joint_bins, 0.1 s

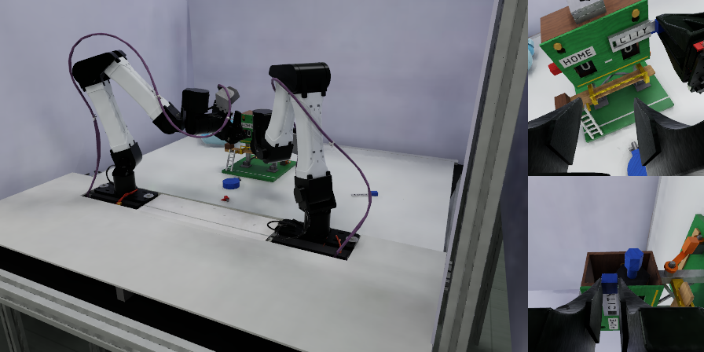R joints 54 101 29 71 60 90, 334 -61 164, 99 -10 -1, -1 0 -100, 16. L joints -65 73 26 41 -47 8, 257 55 171, 95 -30 -8, -32 -92 -23, 55. Camera -878 -591 513, 84 41 -36, 44 -90 0

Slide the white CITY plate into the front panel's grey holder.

128 129 129 128 128 128 30 128 128 128 128 128 128 147
